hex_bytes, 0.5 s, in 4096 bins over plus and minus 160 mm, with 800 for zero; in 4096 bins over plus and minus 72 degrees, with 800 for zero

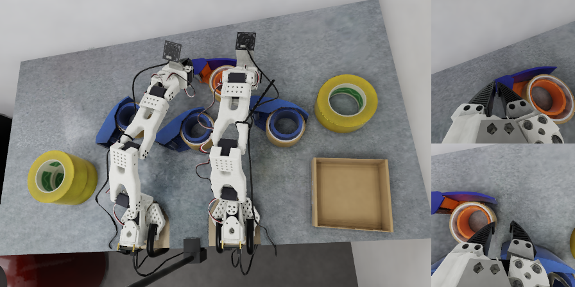R -35 623 330, 6 86 50, 99 2 -16, 23. L -177 610 375, 29 55 78, 93 4 -37, 0. Camera 700, -19 95 25, 98 19 0

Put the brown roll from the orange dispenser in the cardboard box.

8018047FE803804800CDB80980380F7F7809806FFF
